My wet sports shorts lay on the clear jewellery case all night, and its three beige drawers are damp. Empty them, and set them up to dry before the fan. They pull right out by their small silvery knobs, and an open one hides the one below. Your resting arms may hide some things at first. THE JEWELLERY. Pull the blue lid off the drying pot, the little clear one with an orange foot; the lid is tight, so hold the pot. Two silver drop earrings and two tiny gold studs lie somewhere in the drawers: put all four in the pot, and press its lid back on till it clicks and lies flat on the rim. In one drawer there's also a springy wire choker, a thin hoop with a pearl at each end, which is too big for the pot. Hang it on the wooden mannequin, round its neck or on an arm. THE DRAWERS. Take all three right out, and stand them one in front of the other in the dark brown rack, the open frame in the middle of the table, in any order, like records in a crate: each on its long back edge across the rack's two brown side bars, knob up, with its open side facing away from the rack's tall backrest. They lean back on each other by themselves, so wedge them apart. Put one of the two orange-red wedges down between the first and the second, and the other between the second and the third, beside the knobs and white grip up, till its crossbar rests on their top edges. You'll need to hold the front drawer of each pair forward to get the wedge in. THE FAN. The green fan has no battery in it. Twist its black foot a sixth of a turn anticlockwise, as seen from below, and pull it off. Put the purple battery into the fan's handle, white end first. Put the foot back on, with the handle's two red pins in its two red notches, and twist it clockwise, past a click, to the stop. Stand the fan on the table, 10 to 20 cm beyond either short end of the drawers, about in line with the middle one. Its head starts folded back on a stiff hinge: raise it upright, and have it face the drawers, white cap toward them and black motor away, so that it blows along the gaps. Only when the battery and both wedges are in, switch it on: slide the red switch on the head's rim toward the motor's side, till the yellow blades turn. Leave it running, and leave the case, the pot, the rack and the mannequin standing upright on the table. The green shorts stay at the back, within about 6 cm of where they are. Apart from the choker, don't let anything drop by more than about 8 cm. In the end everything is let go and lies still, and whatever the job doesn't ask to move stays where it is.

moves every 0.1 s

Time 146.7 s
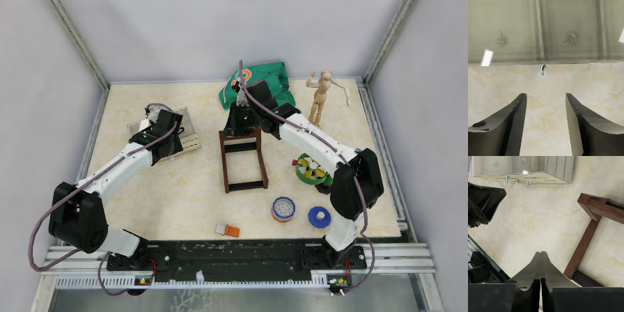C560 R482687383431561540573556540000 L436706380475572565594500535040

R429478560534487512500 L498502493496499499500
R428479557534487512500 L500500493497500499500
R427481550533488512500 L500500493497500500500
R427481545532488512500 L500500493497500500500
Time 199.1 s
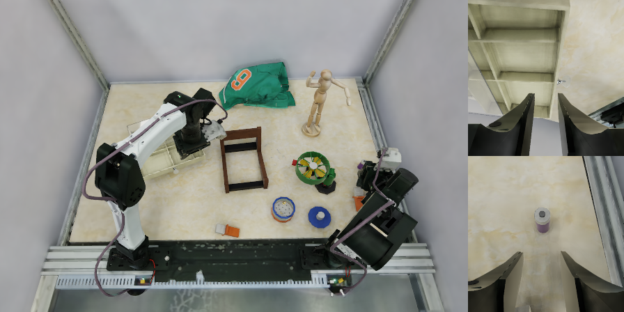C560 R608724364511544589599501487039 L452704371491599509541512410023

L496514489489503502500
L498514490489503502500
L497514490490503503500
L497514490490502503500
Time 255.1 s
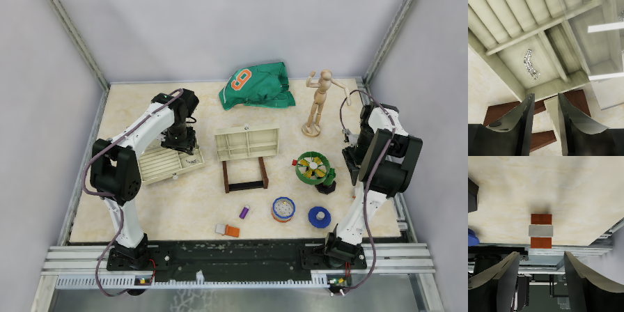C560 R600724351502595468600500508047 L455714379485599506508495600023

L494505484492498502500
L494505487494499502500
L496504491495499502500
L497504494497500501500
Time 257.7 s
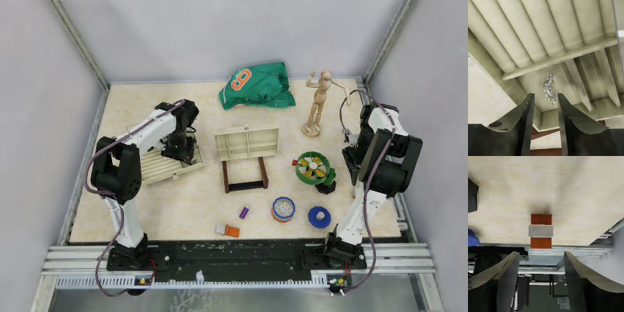C560 R600724351502595468600500508047 L453723374484599499507502600023

L501506504
L500506501
L499508499
L500506500
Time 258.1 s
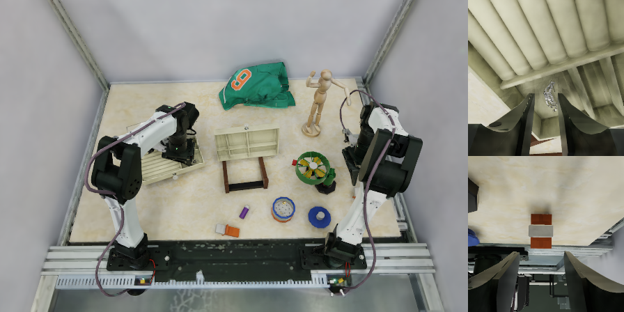C560 R600724351502595468600500508047 L452726374484599499507502600023

L501502502
L501501502
L500501502
L500501502
L500501502
L501501502
L501501502
L501501502
L500501502501500500476
L500501502501500500476
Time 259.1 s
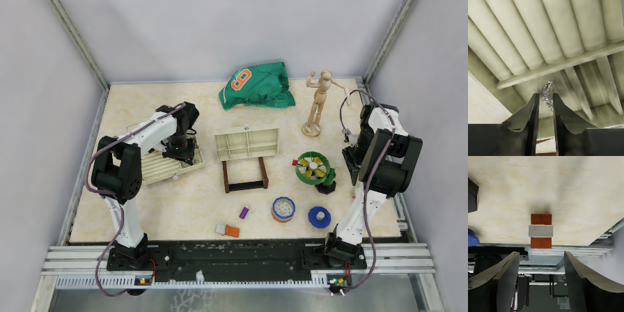C560 R600724351502595468600500508047 L453726375484599500507501600010

L499501500500500501486
L499501498499500501492
L499501499499500501492
L498501499499499501492
L498501499
L498501499
L499501499
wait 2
L498501499
L498501499
hold
L499491499
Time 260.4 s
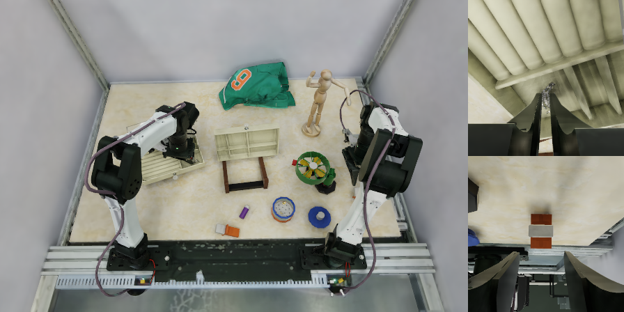C560 R600724351502595468600500508047 L453726375484599501507500600008

L499481499
L498470496498500501492
L497459495499500501492
L501454500502501499492
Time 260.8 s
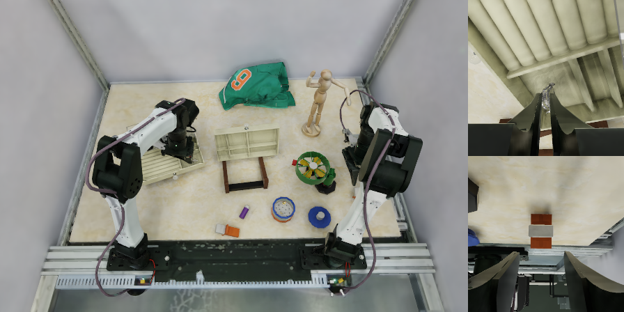C560 R600724351502595468600500508047 L452721373482598496506505600008

L504454502504502499492
L517460494507513498492
L529466486508524498492
L545471473509536499492
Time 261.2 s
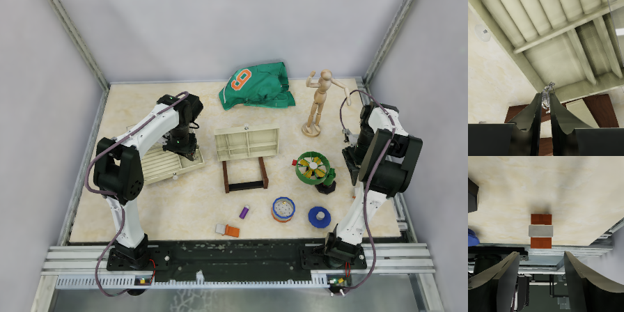C560 R600724351502595468600500508047 L457715371482598499518505598008

L554472467511542500492
L556475466512544502492
L557478471514544503492
L559481475515544503492
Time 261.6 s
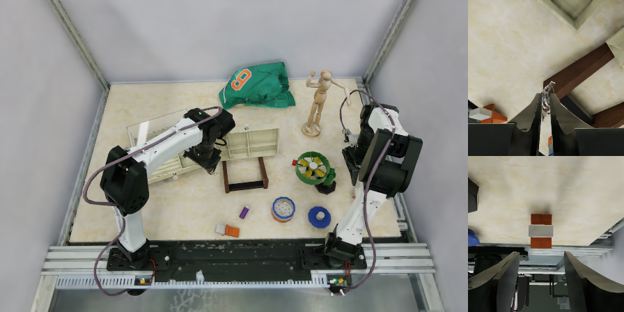C560 R600724351502595468600500508047 L475712357479597511559504581008

L563482478515543502492
L567483481514542500492
L571485484513542499492
L572489484512541499492
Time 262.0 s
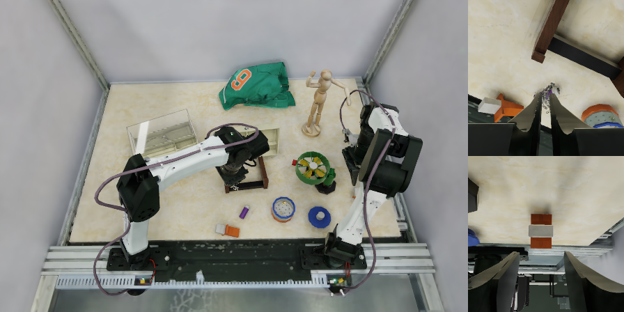C560 R600724351502595468600500508047 L494711346483595526587502549008

L572489484512542500492
L574490486514542499492
L576490487515542499492
L575494487516538498492
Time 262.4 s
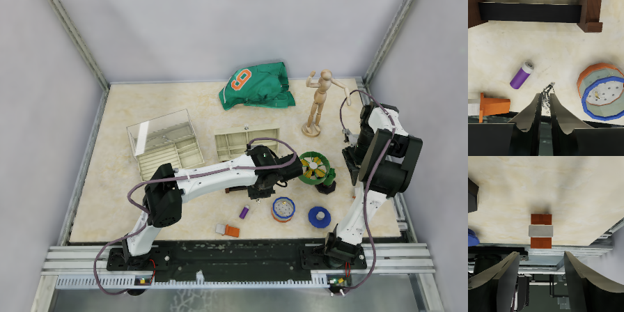C560 R600724351502595468600500508047 L514714337492592538599505509008

L576497487517534496492
L564498489515526494492
L554496492512519493492
L537489500509511492492
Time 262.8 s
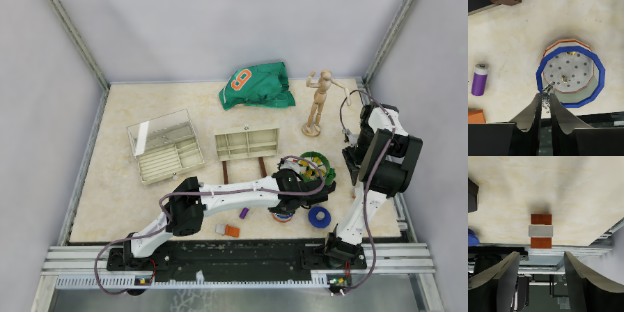C560 R600724351502595468600500508047 L530720330501589546598508483008

L527482506507506491492
L519479509506503491492
L517478509506502491492
L517478508505502491492
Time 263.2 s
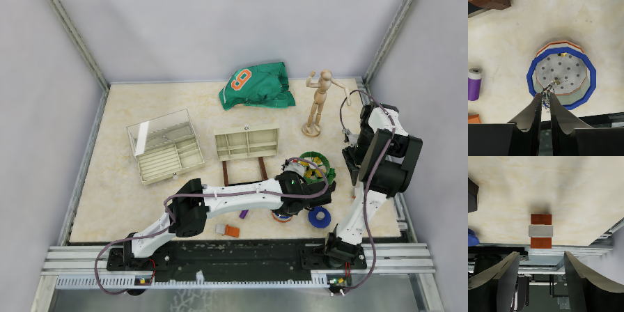C560 R600724351502595468600500508047 L531720330502588547598508481008

L517479508505502491492
L515481506504501491492
L510485504503501493492
L505488502502500495492
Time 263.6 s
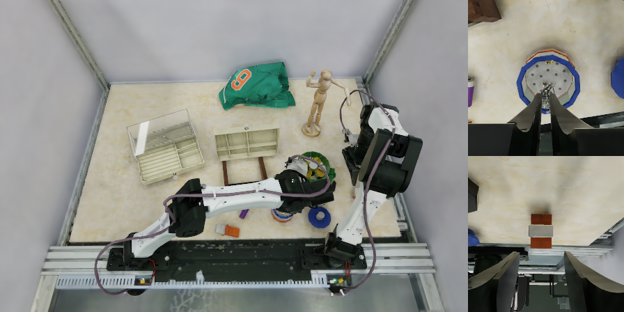C560 R600724351502595468600500508047 L535718332507586550598503480008

L502489501501500497492
L500490500
L499491499
L499493499
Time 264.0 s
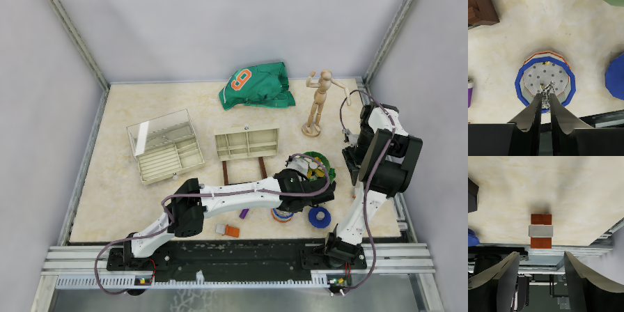C560 R600724351502595468600500508047 L536716332509585551598501480008

L498496499
L498500499
L498502499
L498502499
L498502499
L498502499
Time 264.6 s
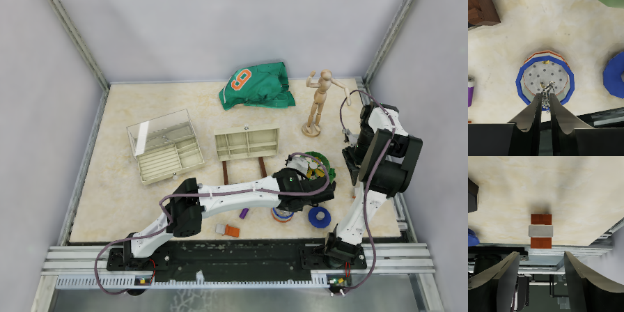C560 R600724351502595468600500508047 L535715332510585551598501480008

L499502499
L499502499
L500502499
hold
L501502499
hold
L498509500
L495516500
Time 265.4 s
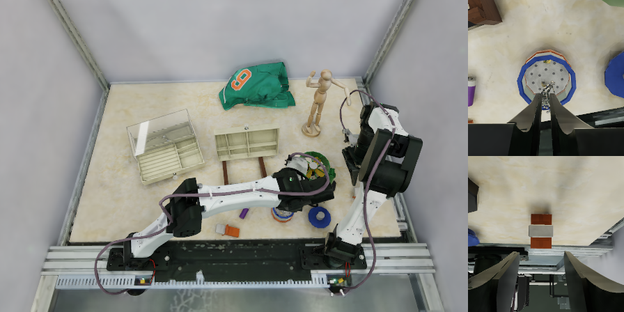C560 R600724351502595468600500508047 L535715332509586551598502480008

L495518500
L499517501
L506511502501500495492
L507510503501500494492
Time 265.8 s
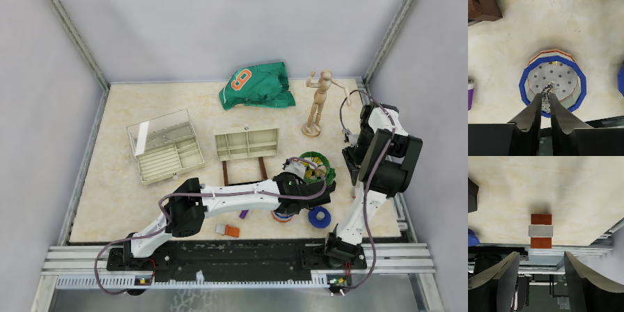C560 R600724351502595468600500508047 L533721332508586551598503480008

L504511502501500496492
L503508502500500496492
L503507502500500497492
L500508501
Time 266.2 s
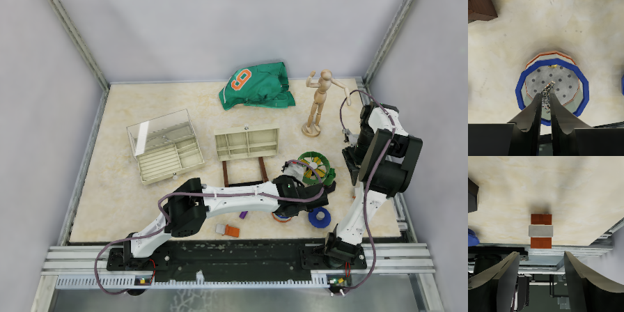C560 R600724351502595468600500508047 L534724332508586551598502480008

L499508501
L499507501
L500503501
L502499502
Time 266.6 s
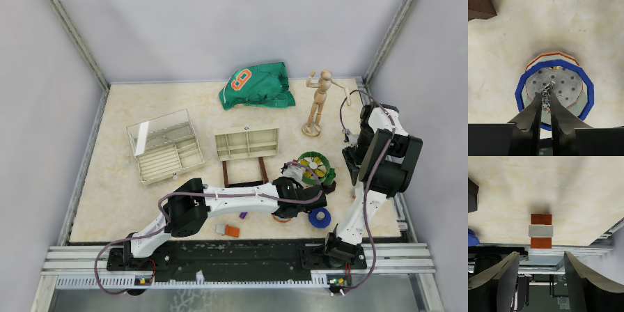C560 R600724351502595468600500508047 L533726331508586551598503480008

L502499502
L501499502500500498514
L500499502500500499509
L500499501500500499508
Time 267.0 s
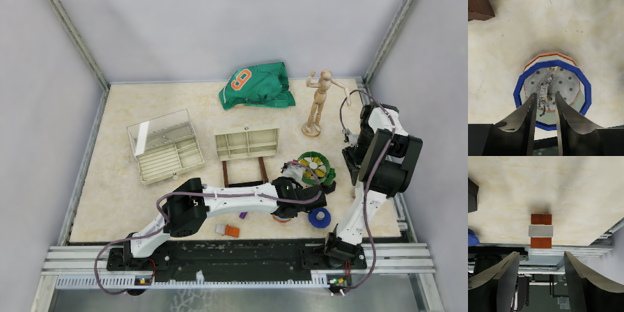C560 R600724351502595468600500508047 L534726332510585551598501480017

hold
hold
hold
hold
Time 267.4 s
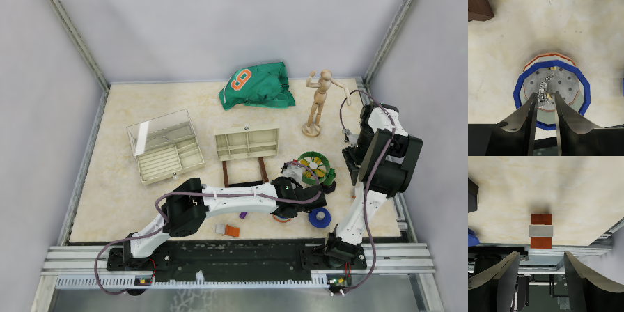C560 R600724351502595468600500508047 L534726332510585551598501480017

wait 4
L500495500
L500489500
L498484499499500502500
L497479499
L497472499
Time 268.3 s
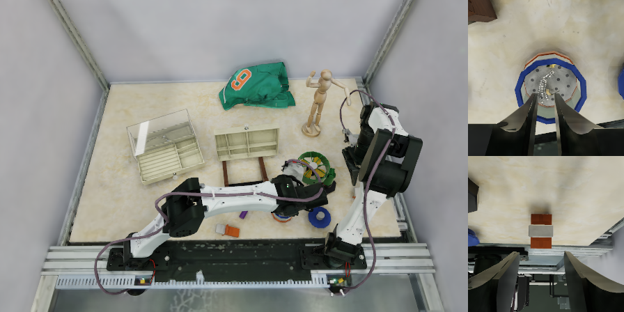C560 R600724351502595468600500508047 L534722332510585551598501479017

L495469498
L492466500499503503500
L491465502499506504500
L472475509497518510500
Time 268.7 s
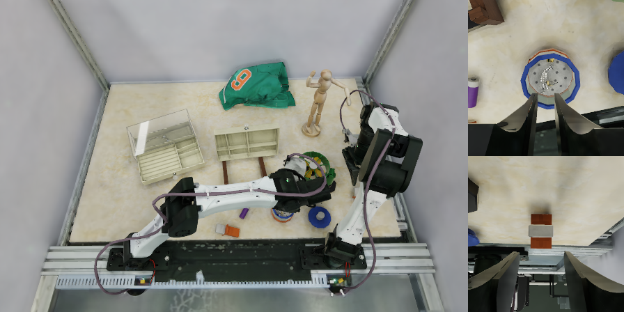C560 R600724351502595468600500508047 L533714332511585551597502476017

L455483516495528515500
L436489524493534519500
L433491529493536517500
L438494530494537514506
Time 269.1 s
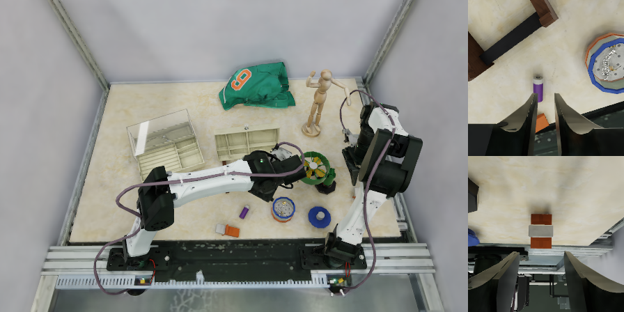C560 R600724351502595468600500508047 L512709340508590543586516451017

L441498529494537512506
L444499530496538510506
L445500532498538508500
L445499532499539505500
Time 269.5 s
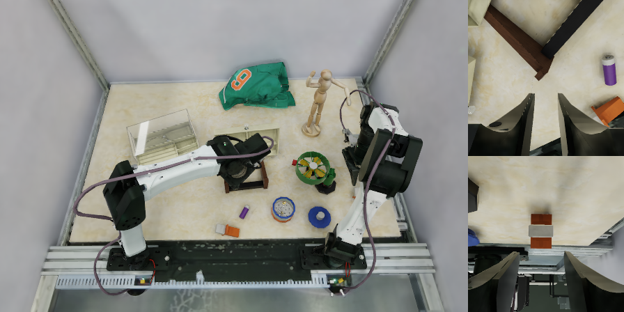C560 R600724351502595468600500508047 L490708350509593536565522427023

L446498531499541502500
L451499528497540496500
L454502526495539491500
L455510524492530486500
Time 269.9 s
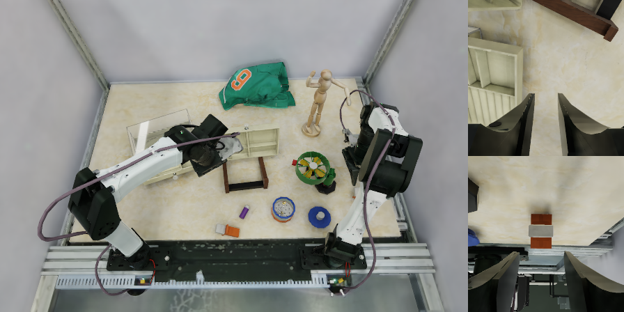C560 R600724351502595468600500508047 L468706360520593530542520411023

L455516523489522484500
L461520519488513486500
L468521515488506489500
L487518505490506492500
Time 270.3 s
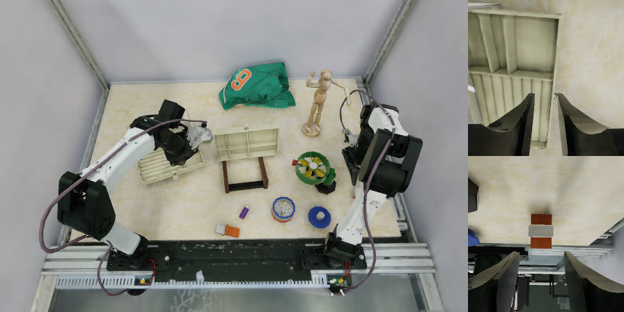C560 R600724351502595468600500508047 L451709368530592524539511409023

L502518497491506494500
L510514493492506496500
L510512492492505496500
L508512493492503497500
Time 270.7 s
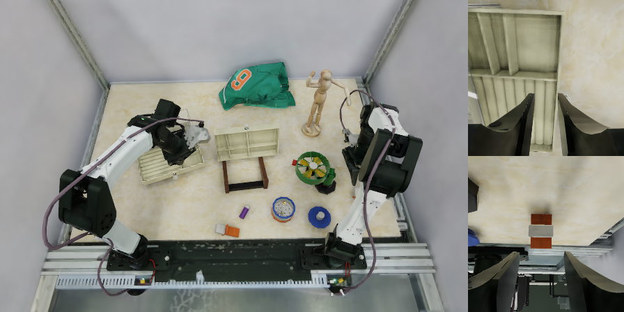C560 R600724351502595468600500508047 L450710369533592521536508407023

L508512493492503497500
L506511494493502498500
L505505496496501499500
L503500498
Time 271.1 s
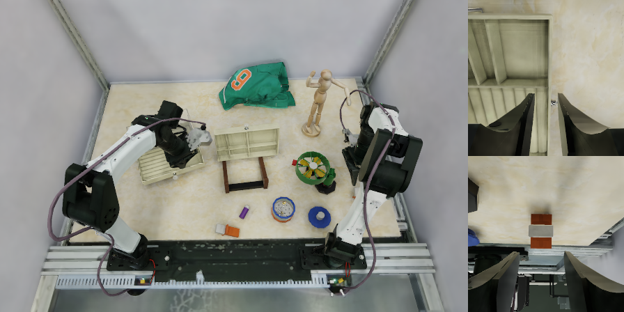C560 R600724351502595468600500508047 L452713367535593514534501406023

L502498500
L501498501
L501498502
L500498502
L500498502
L500498502
L500498502
L500498502
hold
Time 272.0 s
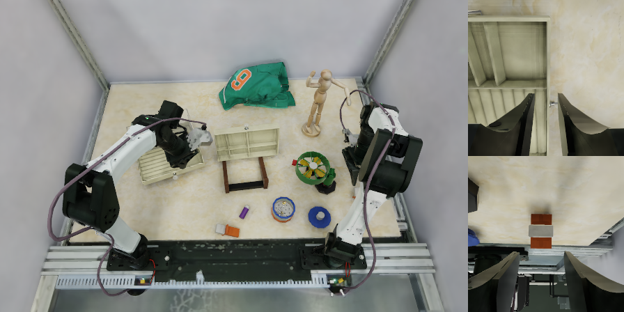C560 R600724351502595468600500508047 L452713367535592514534501406023

hold
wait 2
L502509501
L504516501
L505521501
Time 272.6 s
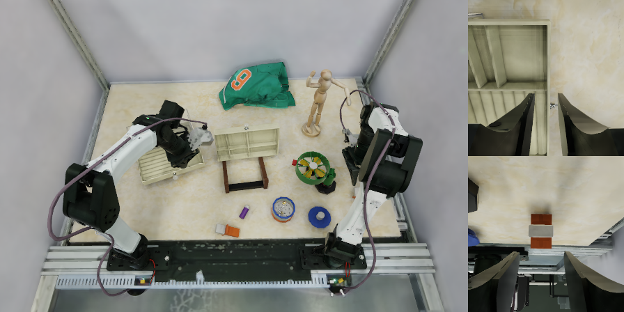C560 R600724351502595468600500508047 L453713367536592514534502406023

L503522501
L502522501
L502519502
L502518502
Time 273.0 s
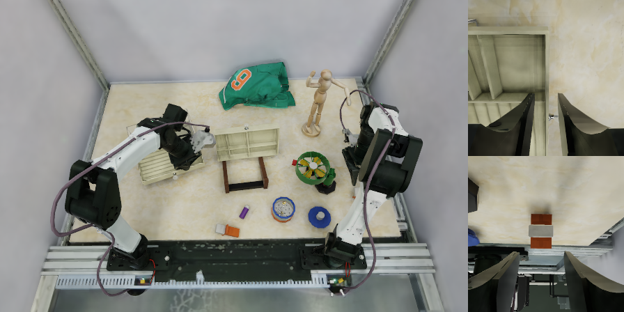C560 R600724351502595468600500508047 L455718367536592514534501406023

L501518501
L500518501
L500519501
L500518500
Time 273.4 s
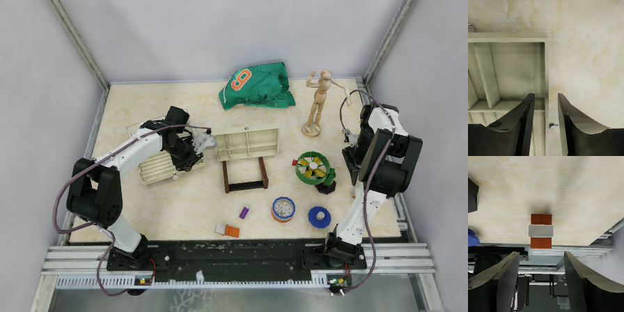C560 R600724351502595468600500508047 L455720368536592514534501406023

L500515500
L498512500
L497510500
L497510500
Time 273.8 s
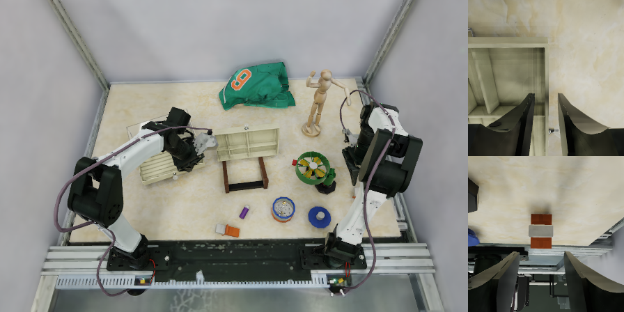C560 R600724351502595468600500508047 L456721368537592514534501406023

L496510499
L496510499
L497508498
L498505500
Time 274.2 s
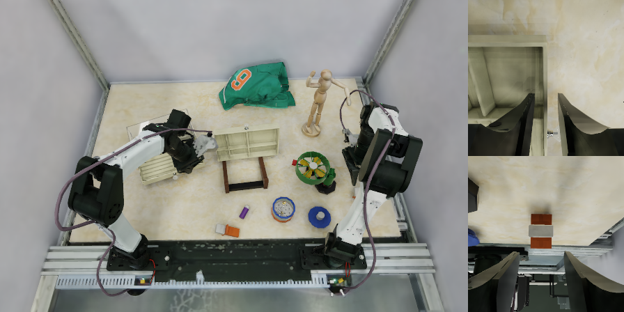C560 R600724351502595468600500508047 L455724367535593514534501406023

L499501501
hold
hold
hold
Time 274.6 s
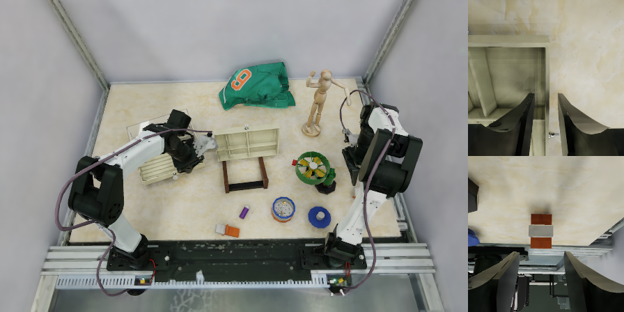C560 R600724351502595468600500508047 L455724368535592515534502406023

L500500499500500500476
L500500499500500500476
L500500499500500500486
hold
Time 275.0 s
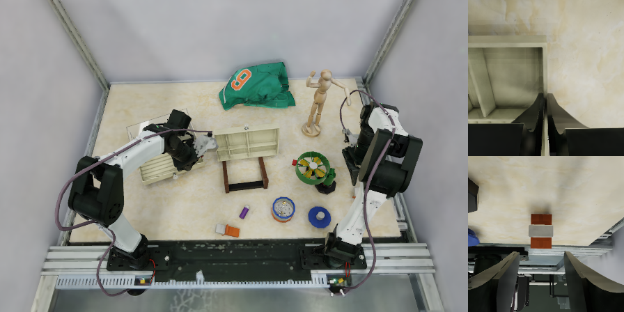C560 R600724351502595468600500508047 L456724368535592515534502406003

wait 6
L500499497
L502499495499499499497
L503498493
L504497491498498499497
L504497492498498499497
L504497492497498499497
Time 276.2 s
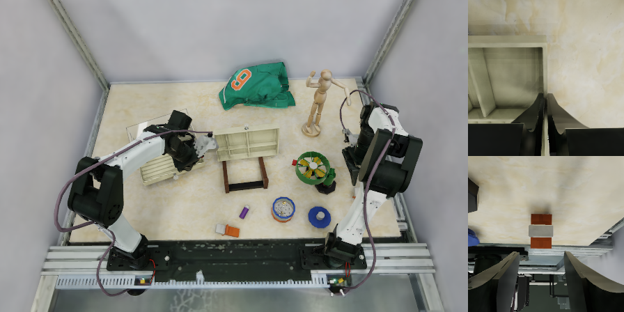C560 R600724351502595468600500508047 L456724368535592516535503406003

L503497492497499499497
L503497492
L502497492
L502497492
L503497493
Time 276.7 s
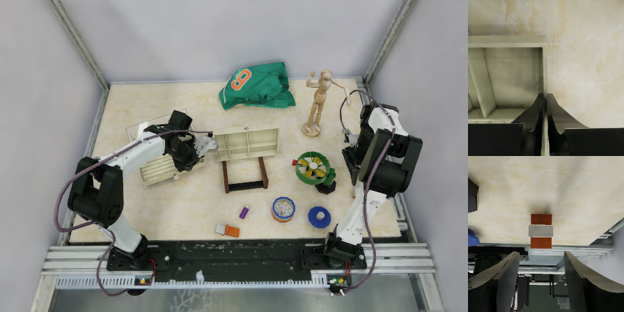C560 R600724351502595468600500508047 L456724368535592516536503407003

L502497494
L502497495
L501498496
L500498499
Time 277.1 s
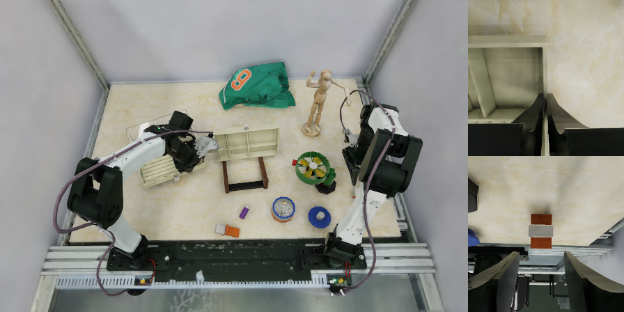C560 R600724351502595468600500508047 L457723366535592514536501407003

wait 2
L501499497
L503499493
L504499490
L505500489501498500497
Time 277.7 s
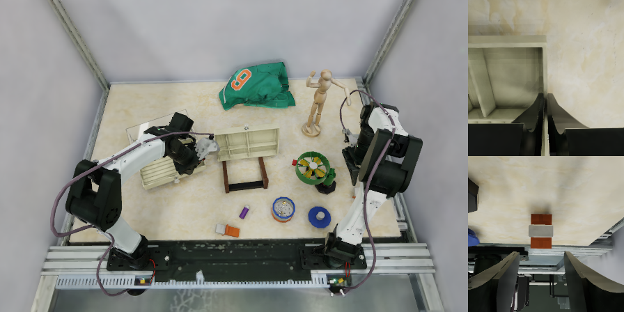C560 R600724351502595468600500508047 L457723363536592513535500406003

L505500490
L505501492502497500497
L504501493502497500497
L504501494502497501497
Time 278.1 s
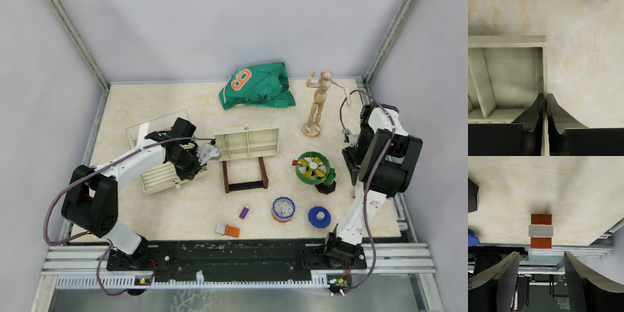C560 R600724351502595468600500508047 L459723358536593511535498406003

L504501495502497501497
L503500498504497501497
L502498502505498501497
L503496505507499500497
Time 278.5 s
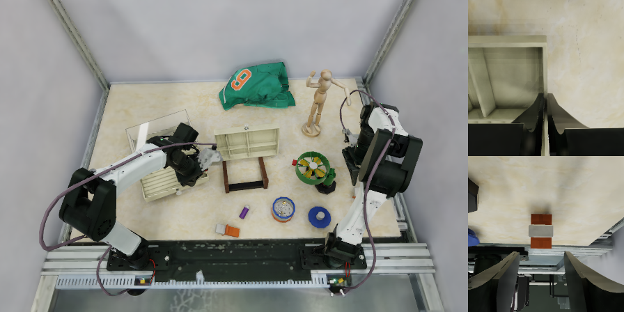C560 R600724351502595468600500508047 L460724353536593508536494407003

L504496507507500500497
L504497506507501501497
L504497509508501501497
L503497512508500501497
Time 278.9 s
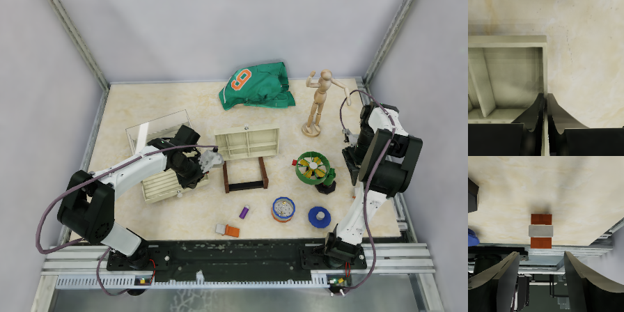C560 R600724351502595468600500508047 L461724350536593507535494407003

L501497514508500501497
L500498515508499501497
L500497515508500501497
L500497516508500501497
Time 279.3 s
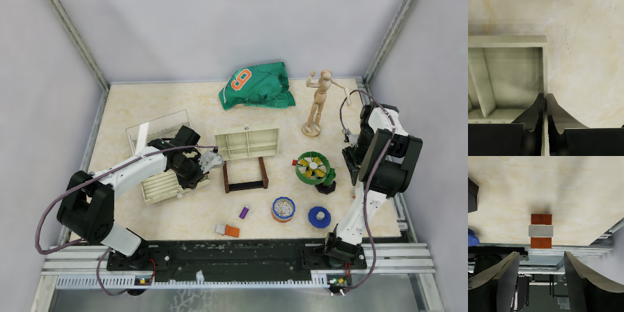C560 R600724351502595468600500508047 L461724350536593508536494407003

L501497515508500500497
L502497514507500500497
L502497511505500500497
L501499506503501500497
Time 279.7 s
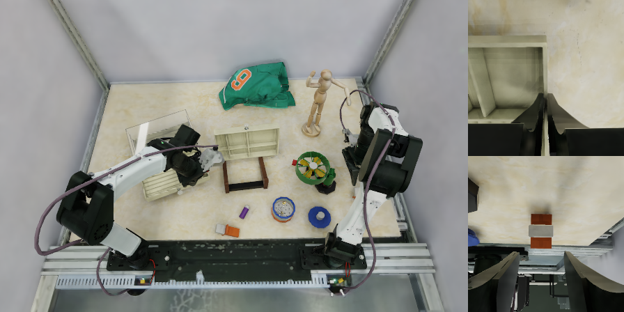C560 R600724351502595468600500508047 L461723353535593513537499407003

L501499503
hold
hold
hold
